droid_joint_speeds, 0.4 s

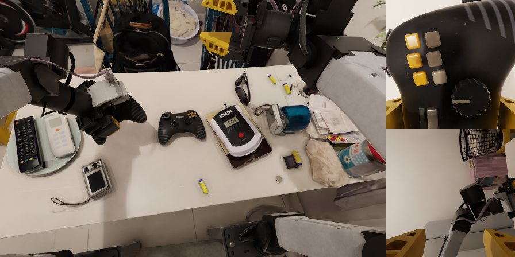R joints -5 83 69 -1 -72 83, 372 -102 366, 38 92 -7, -14 -2 -99, 50. L joints -5 97 69 -45 24 63, 357 132 119, 24 -42 -87, -94 -33 -9, 70. Camera 56 -7 578, 44 -14 -88, -15 -98 8

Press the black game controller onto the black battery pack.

[0.00, 0.00, 0.00, 0.00, 0.00, 0.00, 0.47, -0.07, 0.48, 0.40, -0.43, -0.29, 0.46, 0.68]
